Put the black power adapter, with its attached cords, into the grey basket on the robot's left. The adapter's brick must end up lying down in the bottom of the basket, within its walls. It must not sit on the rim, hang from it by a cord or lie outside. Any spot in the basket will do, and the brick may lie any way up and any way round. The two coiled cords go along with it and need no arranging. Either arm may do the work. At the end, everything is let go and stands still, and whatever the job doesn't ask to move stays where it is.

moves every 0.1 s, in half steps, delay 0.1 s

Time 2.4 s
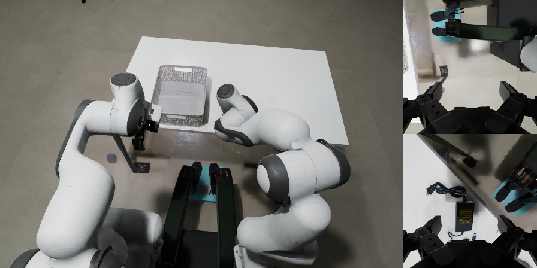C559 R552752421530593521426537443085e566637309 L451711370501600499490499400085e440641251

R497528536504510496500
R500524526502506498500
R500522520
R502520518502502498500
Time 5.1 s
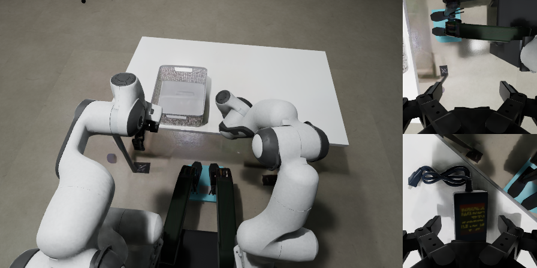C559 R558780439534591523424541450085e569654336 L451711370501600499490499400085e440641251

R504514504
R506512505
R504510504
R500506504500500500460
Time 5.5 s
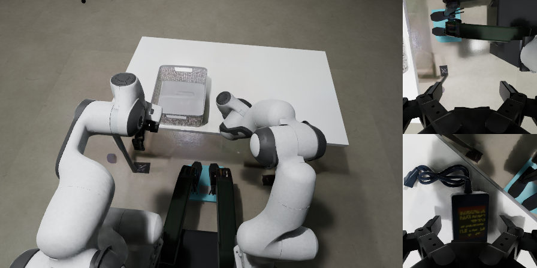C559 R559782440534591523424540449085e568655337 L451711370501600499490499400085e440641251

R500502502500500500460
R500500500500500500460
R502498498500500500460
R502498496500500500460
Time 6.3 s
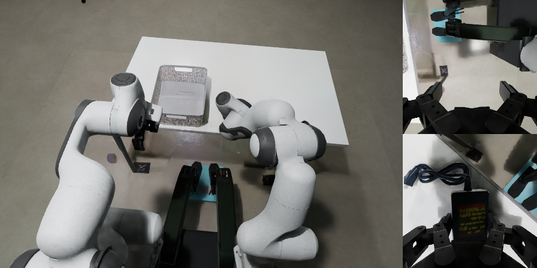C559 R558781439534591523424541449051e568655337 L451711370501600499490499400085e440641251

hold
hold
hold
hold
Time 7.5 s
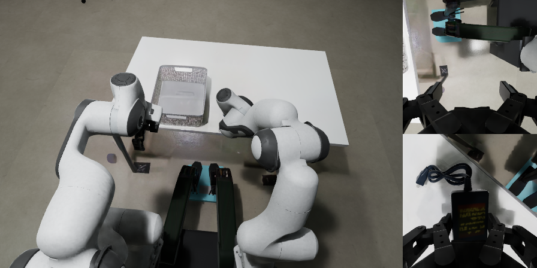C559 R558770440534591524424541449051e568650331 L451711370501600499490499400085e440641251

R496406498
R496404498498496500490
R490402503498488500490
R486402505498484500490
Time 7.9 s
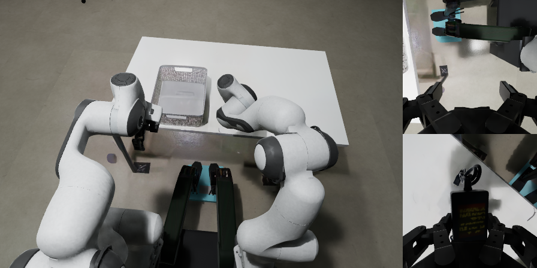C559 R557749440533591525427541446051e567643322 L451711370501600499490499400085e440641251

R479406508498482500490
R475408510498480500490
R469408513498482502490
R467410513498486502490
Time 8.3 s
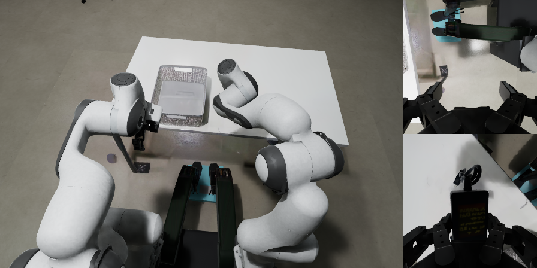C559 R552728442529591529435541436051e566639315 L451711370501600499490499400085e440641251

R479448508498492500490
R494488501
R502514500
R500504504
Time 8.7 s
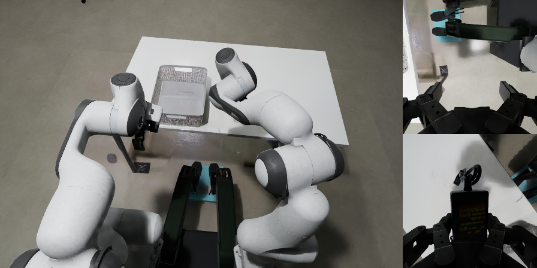C559 R549723443528591529437540433051e565638313 L451711370501600499490499400085e440641251

R500496504
hold
hold
hold
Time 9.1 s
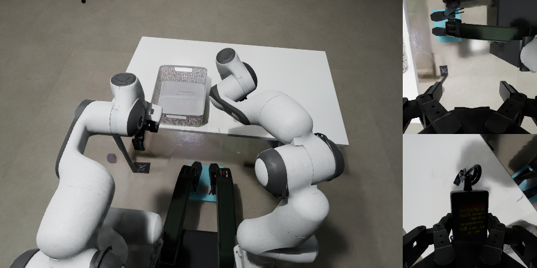C559 R549722443528591530437541433051e565639314 L451711370501600499490499400085e440641251

R471492511500494500490
R444484521500488500490
R440484521500488500490
R449488518498486500490
R448488523500482500490
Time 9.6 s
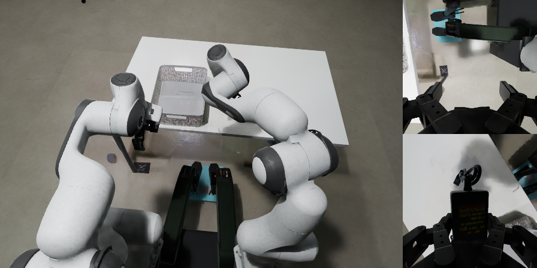C559 R538719447525591532445541427051e564640317 L451711370501600499490499400085e440641251

R434484524500480502490
R455490514500486500490
R463492515498486500490
R450492520500478500490
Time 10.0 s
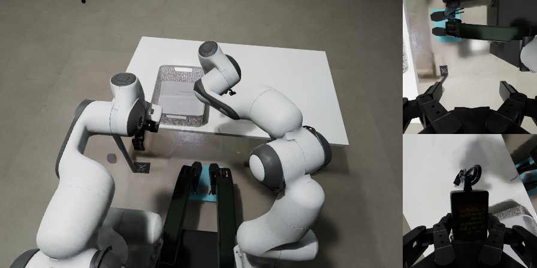C559 R528717450521591535454541421051e562643321 L451711370501600499490499400085e440641251

R432490524500476502490
R436494522500478500490
R442494525500476500490
R440496525500476500490
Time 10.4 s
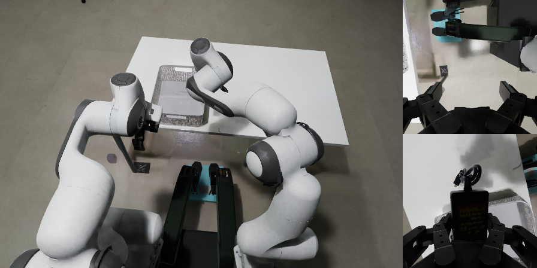C559 R513715455514591538470541414051e560646325 L451711370501600499490499400085e440641251

R438498521500478500490
R436500524500480500490
R434502526498480500490
R459502518498488500490
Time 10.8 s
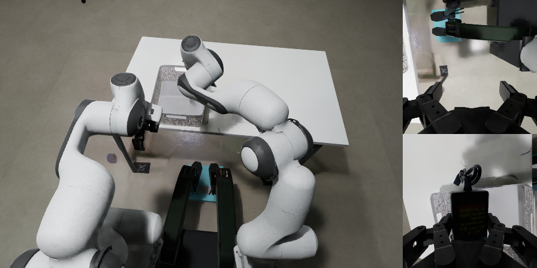C559 R499715460507591540484541410051e557651332 L451711370501600499490499400085e440641251

R465514517500490502490
R458526520502488500490
R438540525500486502490
R459526518500492500490
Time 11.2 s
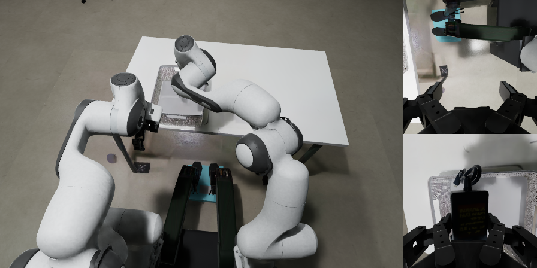C559 R490721463503592540492540409051e554657337 L451711370501600499490499400085e440641251

R483528516
R489544513
R473570514
R479548514
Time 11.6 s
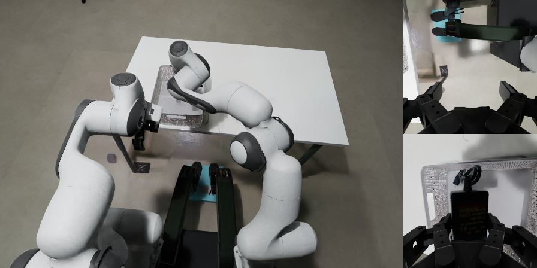C559 R485731465503592540493540409051e552662341 L451711370501600499490499400085e440641251

R495536510
R503544508
R499572508
R497554508e489516507
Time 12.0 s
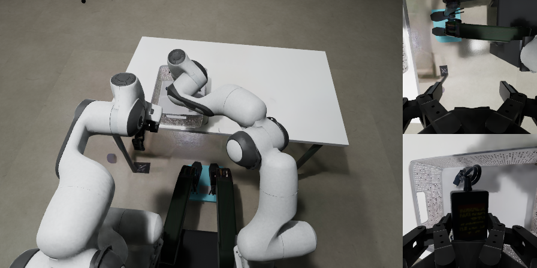C559 R485743467504592540493540409051e550667344 L451711370501600499490499400085e440641251

R499540508e486512505
R498546504
R498572504
R503552508
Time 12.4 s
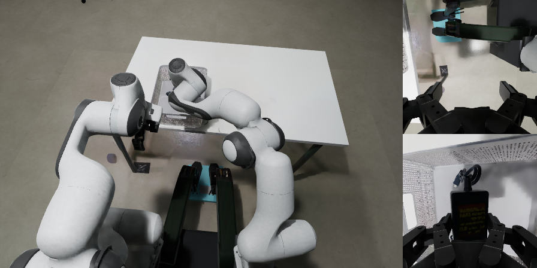C559 R485754468504592540493540409051e548671347 L451711370501600499490499400085e440641251

R501542508
R499546506
R499572508
R499546508
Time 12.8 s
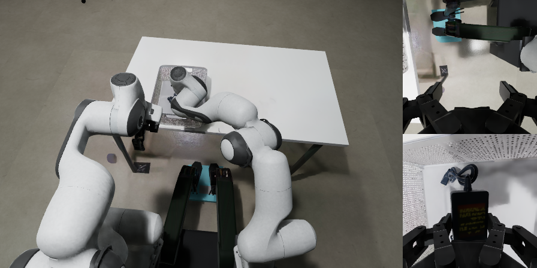C559 R485766469504592540493540409051e547676349 L451711370501600499490499400085e440641251

R501528508
R499524506
R498544504
R499540506
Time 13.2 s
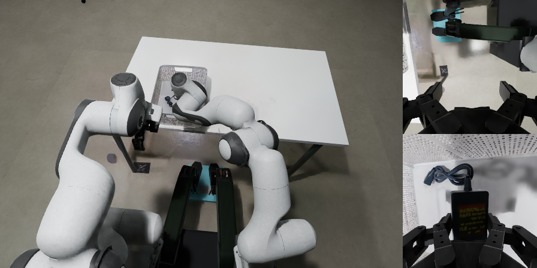C559 R485774470504592540493540409051e546681351 L451711370501600499490499400085e440641251

R501514506
R500506504
R498512502
R500520502
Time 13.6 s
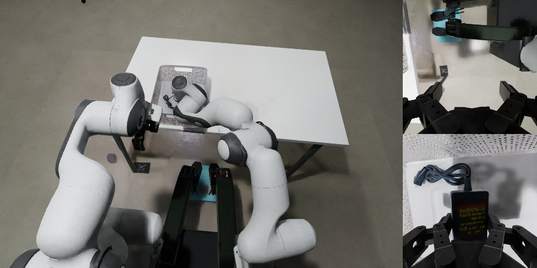C559 R485777470504592540493540409051e546684352 L451711370501600499490499400085e440641251

R498516504
R500512504
R498512504
R498514504
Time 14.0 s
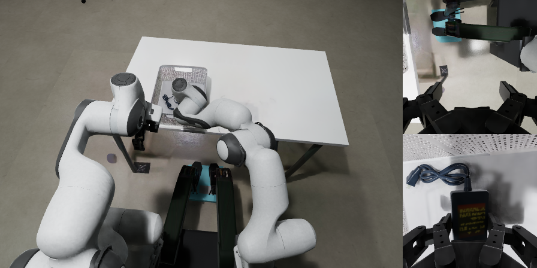C559 R485780471504592540493540409051e545686353 L451711370501600499490499400085e440641251

R498508504
R500504500
R502504498
R502504498
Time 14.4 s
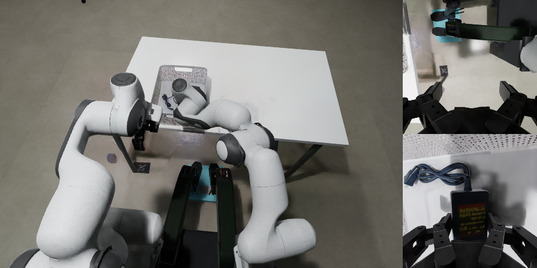C559 R485780471503591541493541409051e545687353 L451711370501600499490499400085e440641251

R502504498
R502504498
R502504498
R502504498
R502504498
R502504498
R500504498
R500504500
R500504500
R500502498498502500534
R500502498498502500534
R500500496498500500534
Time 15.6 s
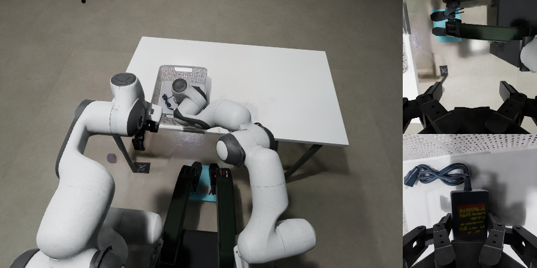C559 R485781471504591540492540409057e545686353 L451711370501600499490499400085e440641251

R498494498500498500527
R497466490500500502519
R496442482500500502510
R498414480
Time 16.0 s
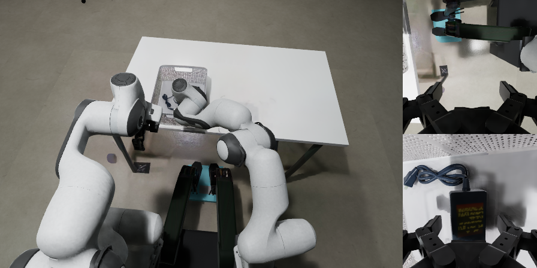C559 R485776469503591540493540409085e546682352 L451711370501600499490499400085e440641251

R501406484
R499404490
R499404492
R499406494
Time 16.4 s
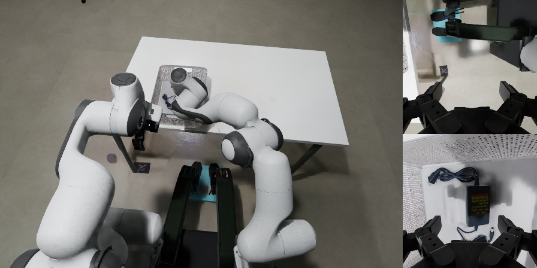C559 R484757467503591541492541409085e548672347 L451711370501600499490499400085e440641251

R500404496
R498442500
R498480500
R498506500
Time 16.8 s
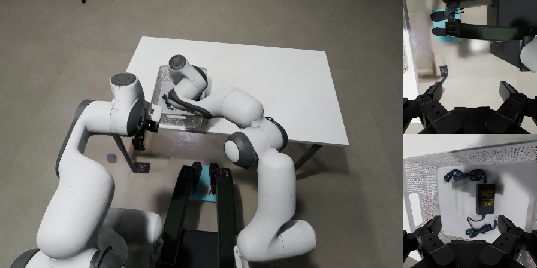C559 R485745466503592540492540409085e549667344 L451711370501600499490499400085e440641251

R498498502
R498490504
R498492502
R498496500
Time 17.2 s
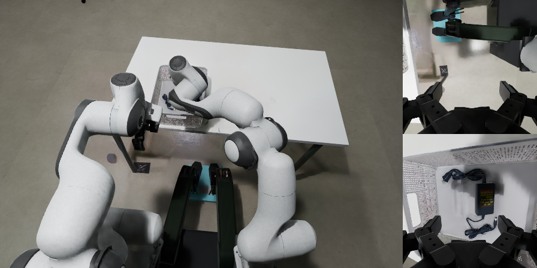C559 R485745467503592540492540409085e549667345 L451711370501600499490499400085e440641251

hold
hold
hold
hold
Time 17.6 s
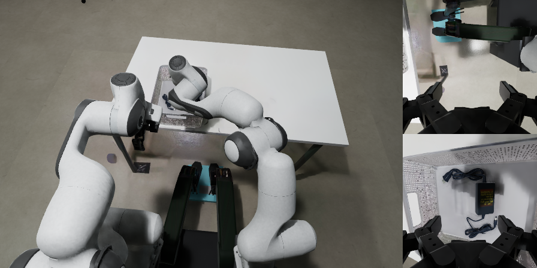C559 R484745466503592540492540409085e549667344 L451711370501600499490499400085e440641251

hold
hold
hold
hold
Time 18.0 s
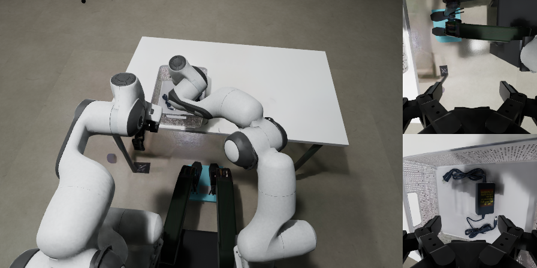C559 R484744466503592540492540409085e549667344 L451711370501600499490499400085e440641251

hold
hold
hold
hold
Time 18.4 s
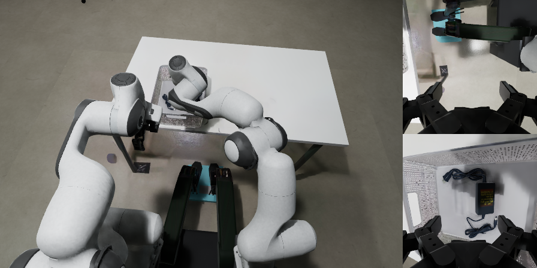C559 R484744466503592540492540409085e549667344 L451711370501600499490499400085e440641251

done
